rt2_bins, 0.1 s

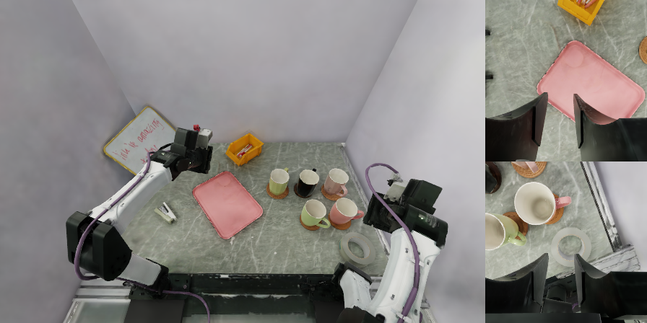R 164 -407 204, 56 -25 -79, -40 -92 0, 38. L 385 175 223, 72 -20 -67, -28 -96 -2, 37. Camera -120 8 816, 66 2 -75, 1 -100 -1

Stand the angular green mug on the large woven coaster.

0 128 128 128 128 128 128 147 128 129 128 128 128 128 146
